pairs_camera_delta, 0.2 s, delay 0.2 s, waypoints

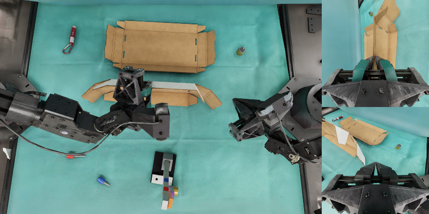R 218 -17 634, -43 -58 69, 85 -51 10, 0. L -30 -56 569, 45 -47 75, -1 85 53, 2. Camera 684, 2 -20 -98

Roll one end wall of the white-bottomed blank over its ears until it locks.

R: position x=-10 y=+5 z=+4 rotation rx=-0.2 ry=-0.4 rz=+0.3 | L: position x=-6 y=+5 z=+13 rotation rx=+7.4 ry=-1.4 rz=+0.5 grip=-2
